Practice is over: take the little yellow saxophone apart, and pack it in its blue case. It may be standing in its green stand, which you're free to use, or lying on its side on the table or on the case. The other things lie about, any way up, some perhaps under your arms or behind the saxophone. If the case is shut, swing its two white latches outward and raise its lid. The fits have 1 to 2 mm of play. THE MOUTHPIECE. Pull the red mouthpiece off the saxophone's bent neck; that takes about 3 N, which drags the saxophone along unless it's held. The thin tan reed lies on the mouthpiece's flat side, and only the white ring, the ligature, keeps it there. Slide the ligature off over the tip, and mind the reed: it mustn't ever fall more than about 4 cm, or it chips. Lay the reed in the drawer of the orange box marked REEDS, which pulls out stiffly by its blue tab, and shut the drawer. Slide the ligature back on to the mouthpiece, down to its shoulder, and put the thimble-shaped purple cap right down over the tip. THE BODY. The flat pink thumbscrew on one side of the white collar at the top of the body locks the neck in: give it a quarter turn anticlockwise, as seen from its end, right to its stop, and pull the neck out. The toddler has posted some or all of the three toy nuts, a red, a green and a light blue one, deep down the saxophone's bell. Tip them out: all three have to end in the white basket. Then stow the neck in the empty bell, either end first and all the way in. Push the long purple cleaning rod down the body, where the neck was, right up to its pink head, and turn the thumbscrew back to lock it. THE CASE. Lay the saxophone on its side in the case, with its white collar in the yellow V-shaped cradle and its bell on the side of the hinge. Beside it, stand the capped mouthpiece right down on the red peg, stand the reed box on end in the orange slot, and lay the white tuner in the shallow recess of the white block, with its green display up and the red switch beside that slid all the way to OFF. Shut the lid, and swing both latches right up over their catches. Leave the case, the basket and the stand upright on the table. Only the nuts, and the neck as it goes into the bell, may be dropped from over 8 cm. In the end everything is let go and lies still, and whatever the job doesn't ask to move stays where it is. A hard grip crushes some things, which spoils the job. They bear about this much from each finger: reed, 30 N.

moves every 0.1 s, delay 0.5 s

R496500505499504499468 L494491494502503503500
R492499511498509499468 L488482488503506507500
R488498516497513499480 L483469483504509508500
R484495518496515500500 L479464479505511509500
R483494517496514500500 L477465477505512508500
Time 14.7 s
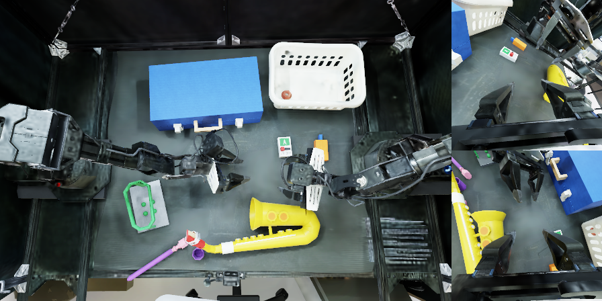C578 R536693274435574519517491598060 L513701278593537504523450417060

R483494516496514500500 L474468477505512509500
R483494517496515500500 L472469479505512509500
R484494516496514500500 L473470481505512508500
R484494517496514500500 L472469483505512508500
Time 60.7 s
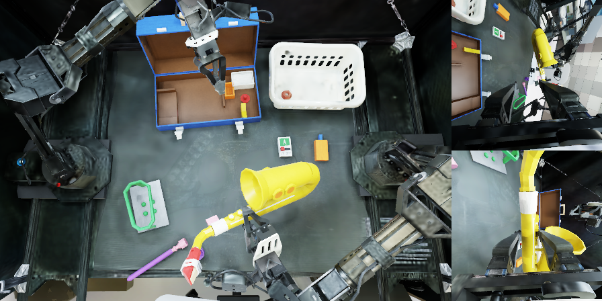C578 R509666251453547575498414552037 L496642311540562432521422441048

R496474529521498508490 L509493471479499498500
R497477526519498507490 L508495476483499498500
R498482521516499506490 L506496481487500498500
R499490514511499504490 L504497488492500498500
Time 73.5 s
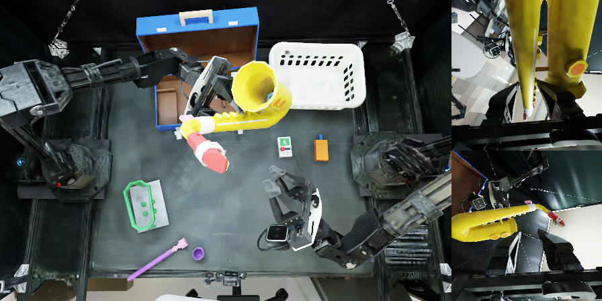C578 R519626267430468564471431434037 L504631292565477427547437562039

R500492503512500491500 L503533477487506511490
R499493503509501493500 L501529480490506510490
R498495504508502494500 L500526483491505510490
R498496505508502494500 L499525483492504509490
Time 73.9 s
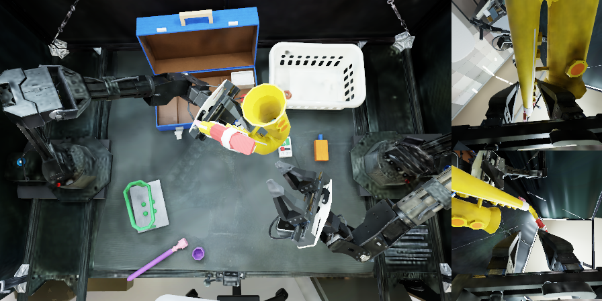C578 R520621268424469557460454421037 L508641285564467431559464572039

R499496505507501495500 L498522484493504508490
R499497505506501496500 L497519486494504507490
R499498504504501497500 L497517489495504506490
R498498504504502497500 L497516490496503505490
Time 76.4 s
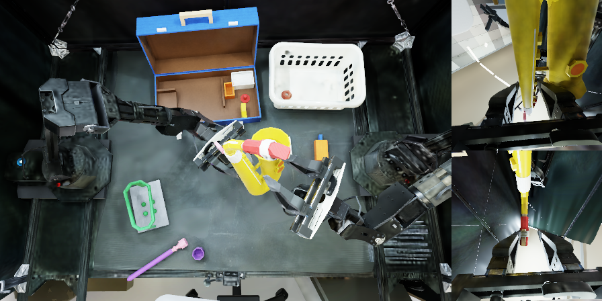C578 R518616270416472547453492412037 L511658272564463433571495570039

R494497505
R494496502
R493495501
R492494503
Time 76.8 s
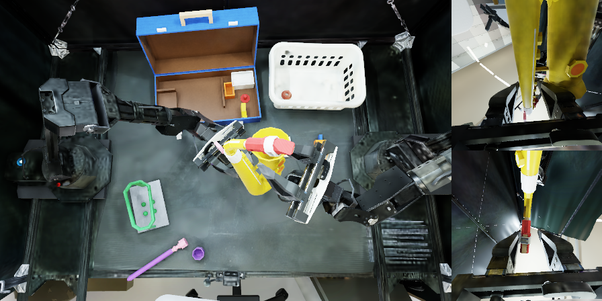C578 R515615275414469541458495409037 L511658272564463433571495570039

R492494503
R492495503
R494495502
R496496501
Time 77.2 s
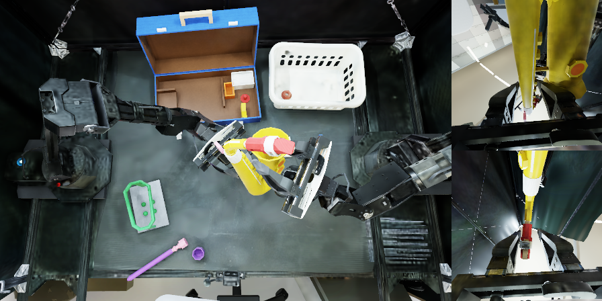C578 R513615276414470540459496409037 L511658272564463433571495570039

R498496499
R499497499
R499496499
R499496499
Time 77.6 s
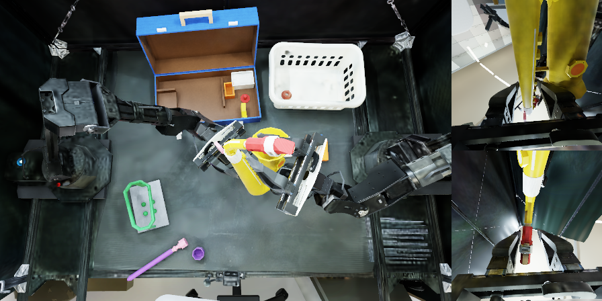C578 R511615278414470540459496409037 L511658272564463433571495570039

R499498499
hold
hold
hold
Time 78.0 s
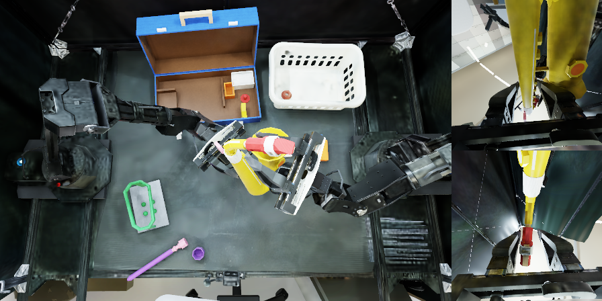C578 R510614278414470540459496409037 L511658272564463433571495570039

hold
R508502497
R514504493
R517507491
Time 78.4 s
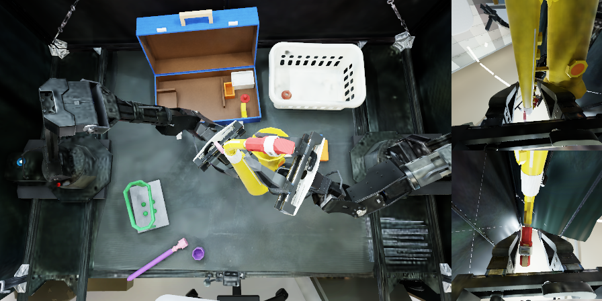C578 R510614278414469540459495409037 L511658272564463433571495570039

R513508492
R511508494
R510509495
R511508494
R510508495
R509509495
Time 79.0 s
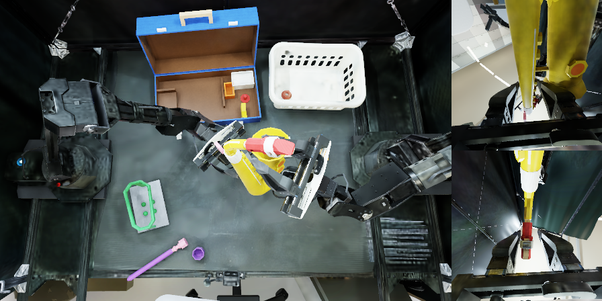C578 R514614276415468541459493409037 L511658272564463433571495570039

R509509496
R509508495
R507507496
R504506497
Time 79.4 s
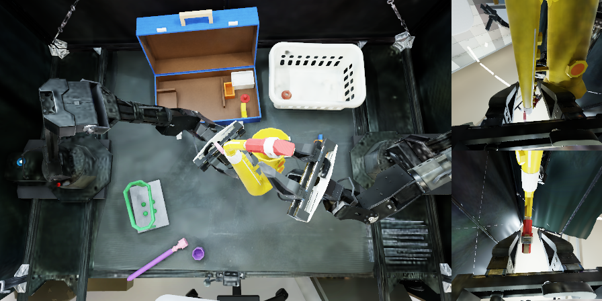C578 R516615275415468541459493409037 L511658272564463433571495570039

R502506499
R502505500
R502505500
R502505500
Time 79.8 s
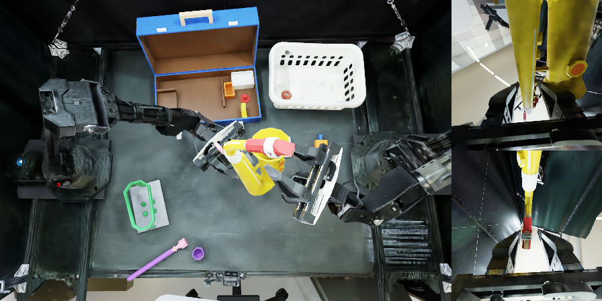C578 R519616274415468541459493409037 L511658272564463433571495570039

R501505499
R501503498
R500502499
hold
hold
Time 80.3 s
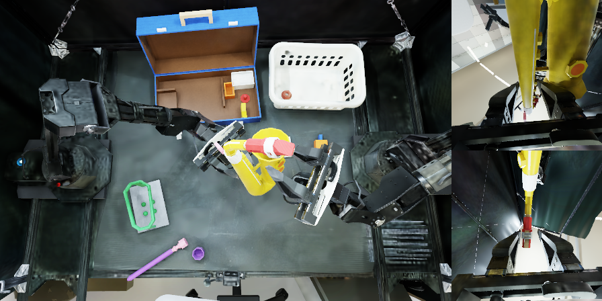C578 R520616274414468541459494409037 L511658272564463433571495570039

hold
R499500503499496503500
R498500505499491506500
R492497509499492505500
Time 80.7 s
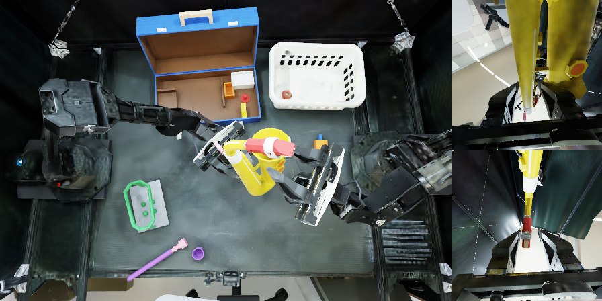C578 R520617273414469541459495409037 L511658272564463433571495570039

R488495511500496503500
R487495508
R488494505
R488492505
R489492505
R490492505
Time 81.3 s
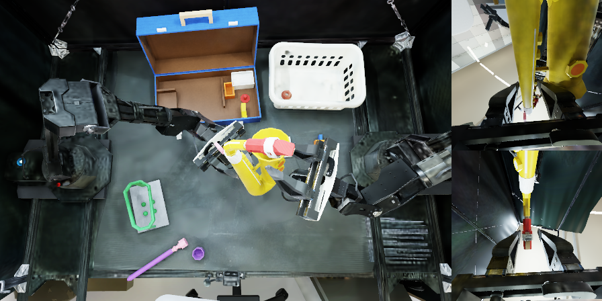C578 R518617274412466534467492406037 L511658272564463433571495570039

R490492505
R491492505
R492493504
R495493503
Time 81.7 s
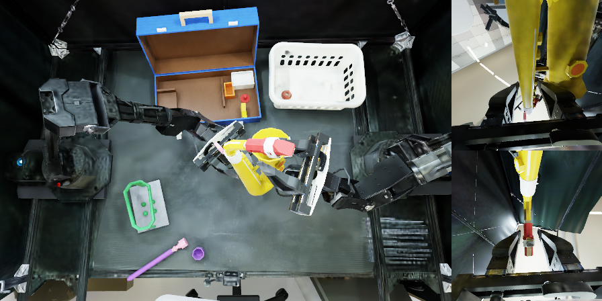C578 R515617276412466532468493405037 L511658272564463433571495570039

R497494502
R497494502
R498495502
R498494502
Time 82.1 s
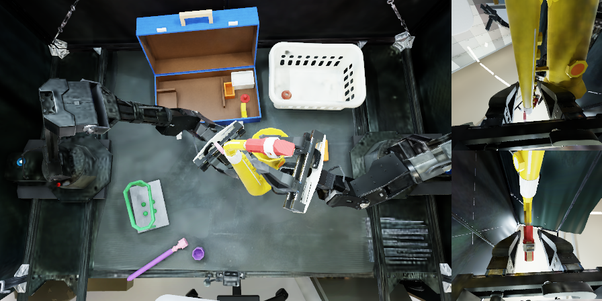C578 R512616277412466532468493405037 L511658272564463433571495570039

R498496502
R499497501
hold
hold
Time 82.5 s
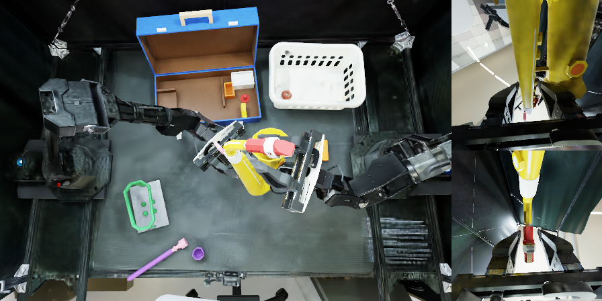C578 R512615277412466532468493405037 L511658272564463433571495570039

hold
hold
R500500500500500500463
R500501500500500500463
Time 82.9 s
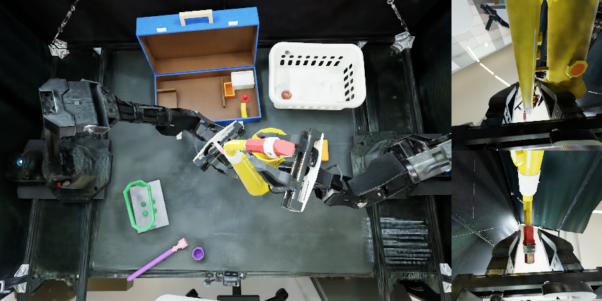C578 R511614277412465533468491406037 L511658272564463433571495570039

R500500500500500500477
R500500500500500500480
R500500500500500500480
R500500500500500500480
hold
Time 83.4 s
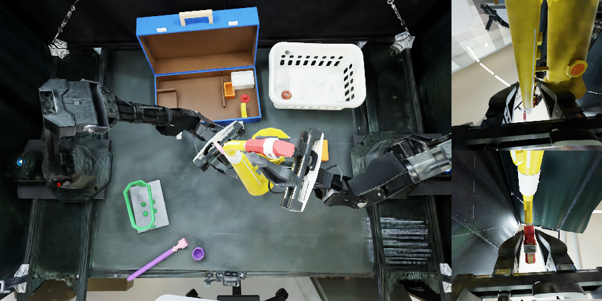C578 R511614277412465533468491406022 L511658272564463433571495570039

hold
hold
hold
L500500500500500500507
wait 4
L500500500497500497500
L499499500494500494500
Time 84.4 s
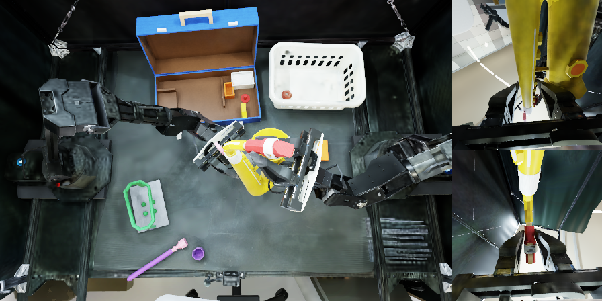C578 R511614278412465533468491406021 L511658272564463433571495570039

L500499501491501492500
L501498499491501491500
L501499499491501491500
L501498499491501491500
L500498499494501494500
L500499499497500497500
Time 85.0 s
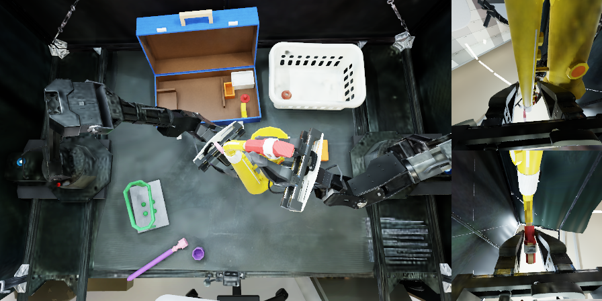C578 R511614278412465533468491406021 L510658273564460434571496571039

hold
hold
L501498498
hold
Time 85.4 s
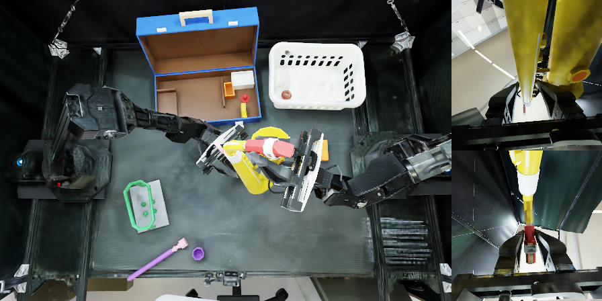C578 R511614278412465533468491406021 L510658273558446439571496570039

hold
hold
hold
hold
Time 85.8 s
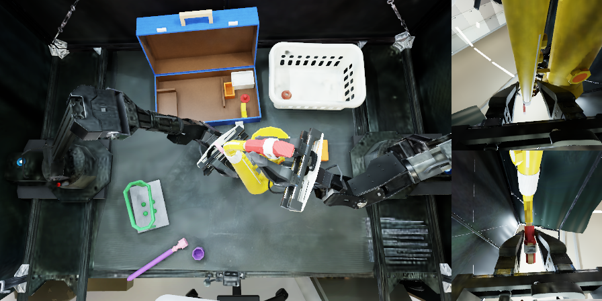C578 R511614278412465533468491406021 L510658273557444440571497571039

L500500499501500500490
hold
hold
hold
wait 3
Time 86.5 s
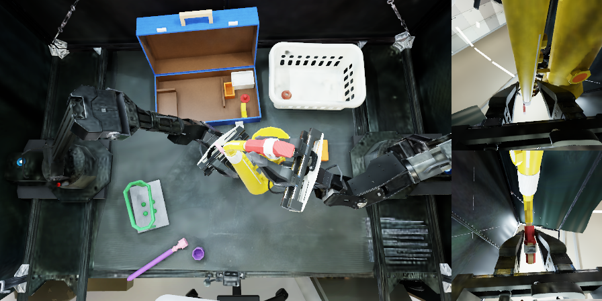C578 R511614277413465533468491406021 L510658273557444440571496571039

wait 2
R501499500 L499500500
R503497499 L499500501
R505494498 L498499501
R506491496 L497499502
R508488495 L497499503
R509486495 L497499503
R510486495 L498499502
R510488495 L498499502
R509490495 L499499502
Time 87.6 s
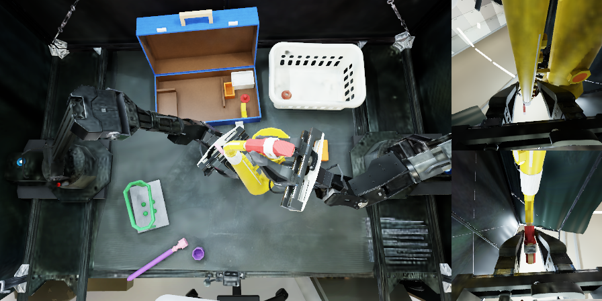C578 R512614278412466534467491406021 L510658272557444440571496570039

R509493495 L500498502
R509493496 L501497501
R509495496 L501497501
R507497497 L501498501
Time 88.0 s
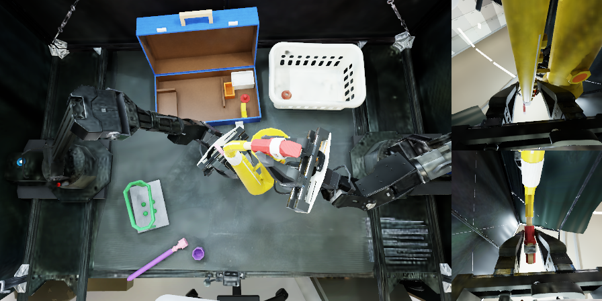C578 R514611277412466534467492406022 L510658272557444439571496570039

R504499497 L501498501
R502501497 L501498501
R502501497 L501498501
R502501497 L501498501
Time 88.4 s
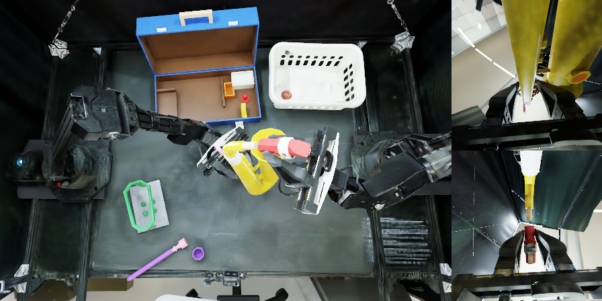C578 R517609277413465534467491406022 L510658272557444439571496570039

R502501497
R501501497
hold
hold
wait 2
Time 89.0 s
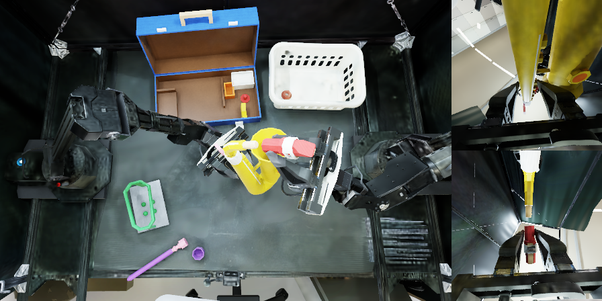C578 R518608276413465534467491406022 L510658272557444440571496571039

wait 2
L493488500
L486477499
L479469499
L477469499
L476469500
L484481502
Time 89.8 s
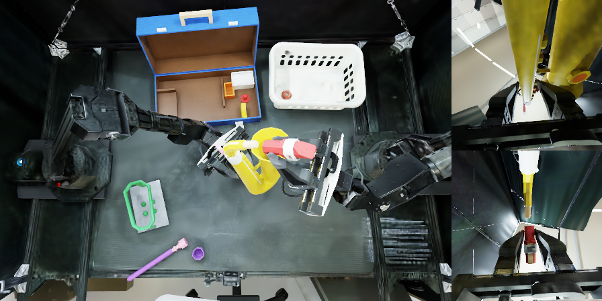C578 R518608276413465533468491406022 L510658272557444440571496571039

R503498499499500499490 L484483500500501502490
R505498498 L481481499501503502490
R508497498498500498490 L476474498502503502490
R506497499 L484484499
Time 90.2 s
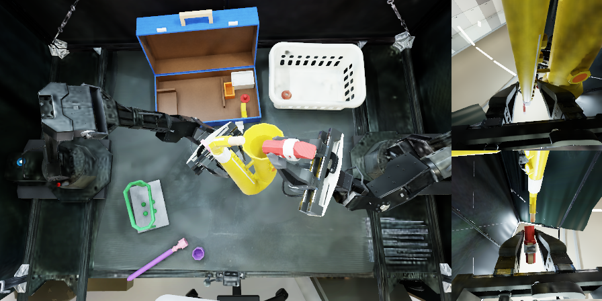C578 R518608276413465533468491406022 L504645271556443439571494570039

R502502499495501495490 L483486498502502502490
R498508500492501491490 L481484496502503503490
R497508498490501489490 L475477495502504502490
R498502499492500494490 L484487497501502502490
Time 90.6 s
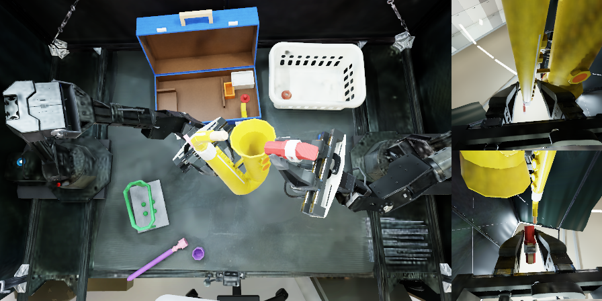C578 R519608275412466533468491406022 L497635271554444437573493569039

R497504498492500494490 L483490496502502502490
R496507499491501492490 L479489493502504503490
R496509498489501490490 L474482491503504503490
R496505498492500493490 L484491494502503503490
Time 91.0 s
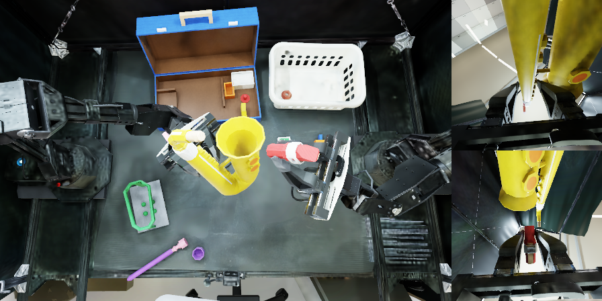C578 R520610275411473535466491406022 L491628269552445434575492566039

R495507497492500493490 L483496492502502503490
R494510497490501491490 L479499488502503503490
R493514496489501490490 L472496484503505503490
R493515496489500489490 L472501478503506503490
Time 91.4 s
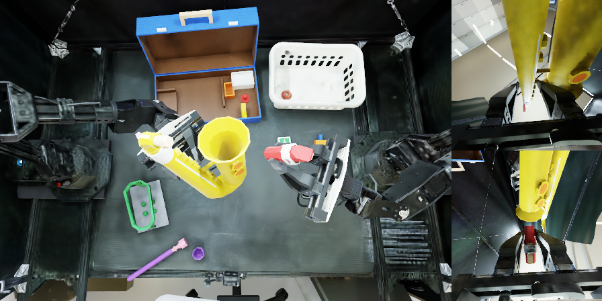C578 R519614274409487539463487408022 L482618266548447430578489561039

R493516496489500489490 L473508473503506503490
R492516496489501489490 L474513470503507504490
R492518496488501489490 L482519466504507504490
R491518498488502489490 L491524465504506504490
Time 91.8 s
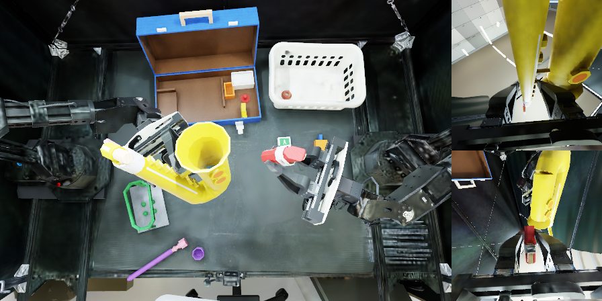C578 R518618274408501540460483410022 L473613262545450426581486558039

R491517499488502489490 L497528463504506504490
R491518499489502489490 L508531466502504504490
R491518499489502490490 L518535469501502504490
R490519499488502490490 L525538471499501505490
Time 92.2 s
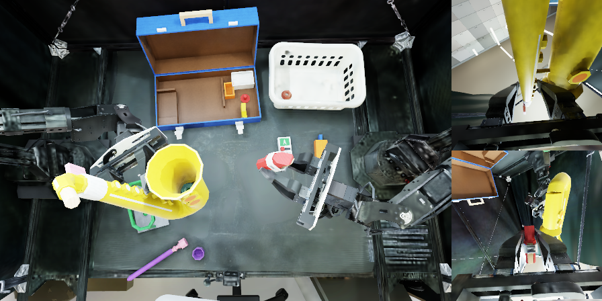C578 R516626272410519539457480412022 L462612253539454420585483551039

R489523498486502487490 L520529481499500505490
R487527496485502485490 L513518491499500504490
R486530496484503484490 L510511498500499503490
R486532496483503484490 L509510499500499503490
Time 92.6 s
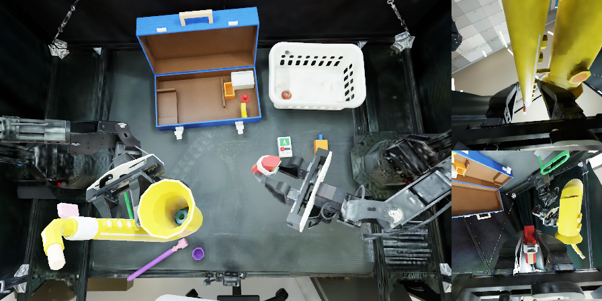C578 R514634271415536538452477415022 L460617240533457416587480544039

R486532495483503484490 L509510500500499503490
R485531495483503485490 L508509500
R485531494483503485490 L505507500
R486530495483504484490 L504504500
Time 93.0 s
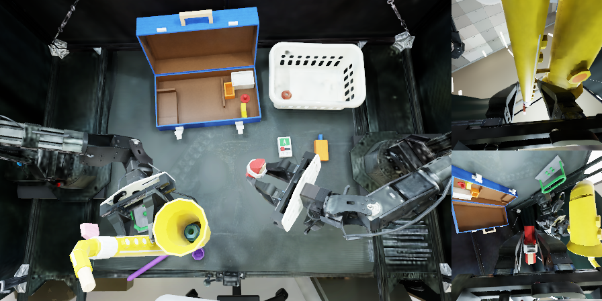C578 R512642270423553535447476418022 L463623235533457416588482543039

R486530495483504484490 L502503499
R486529495483504484490
R485528495483504485490
R485527495483504485490
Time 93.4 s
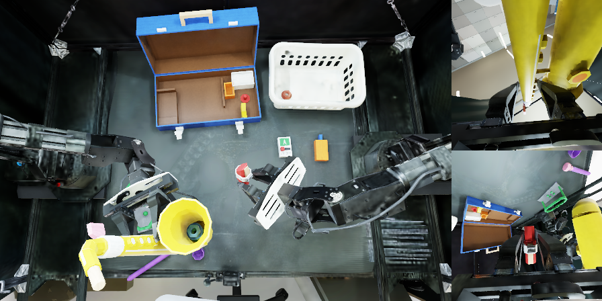C578 R507658268440576525439477424022 L465625235534458416588484544039

R486526495483504485490
R486525495483504485490
R486524495483505484490
R486522495483505484490
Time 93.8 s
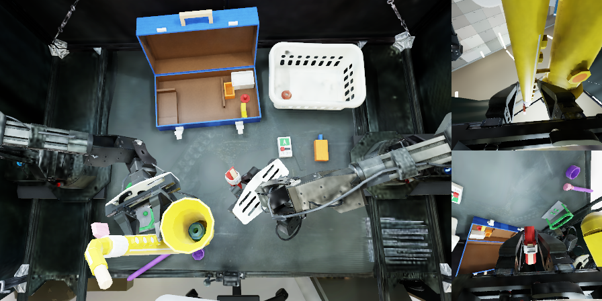C578 R504671266460591513432480429022 L465626235535458416588484545039

R487521495483504485490
R487520495483504485490
R487518495484504485490
R488515496484504485490
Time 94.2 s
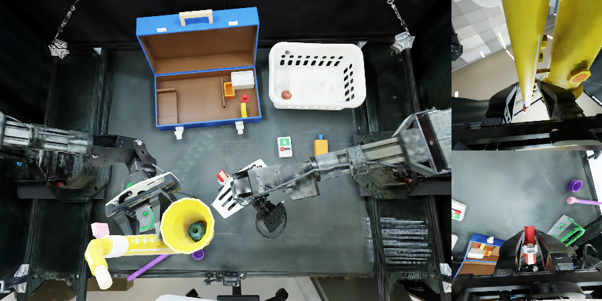C578 R501683264481598498427485434022 L465626235535458416588484545039

R491506497489503491490
R491503499489503492490
R490502498489503493490
R491503498489503492490
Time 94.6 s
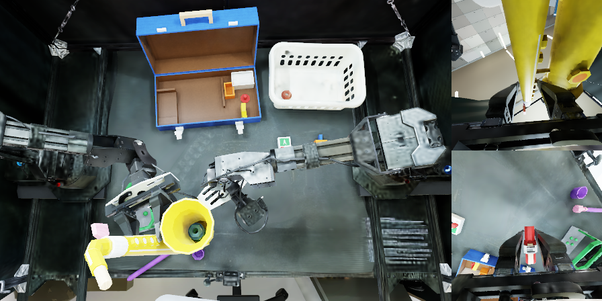C578 R498693263501599484422491438022 L465626235535458416588484545039

R491500499491503495490
R492498499493503498490
R492496500495503499490
R492495499495503500490
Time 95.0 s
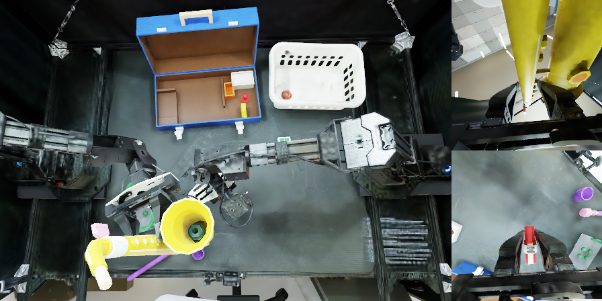C578 R497701262518594472420498440022 L465626235535458416588485545039

R492496500495503500490
R492496501495503500490
R493493502496503500490
R493489502497503502490
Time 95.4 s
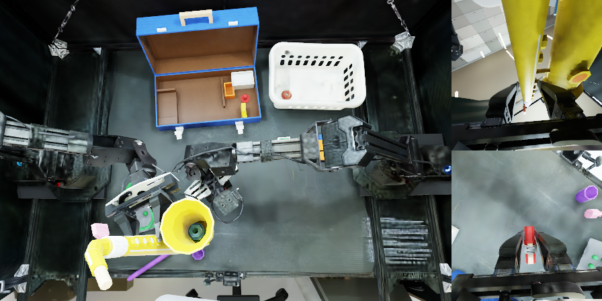C578 R496706261528589464419502441022 L465626235535458416588485545039

R493488501498503503490
R493488501498503503490
R493488501498502503490
R493487501498502503490
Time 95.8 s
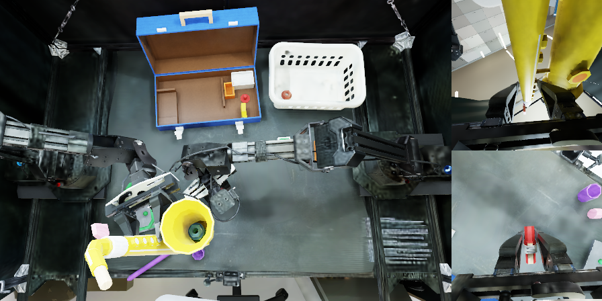C578 R496709260531587461419503441022 L465626235535458416588485545039

R495489501498502502490
R496492500
R498493500
R499495500
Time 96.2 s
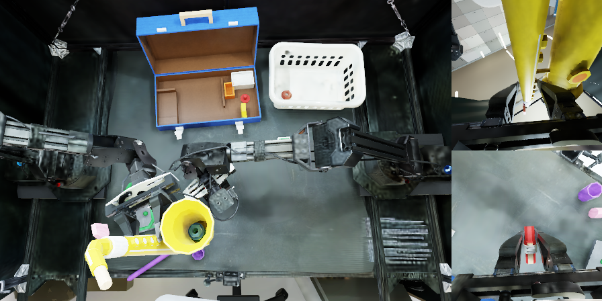C578 R495709260532586460419503442022 L465626235535458416588485545039

R499495500
R499497500
hold
hold
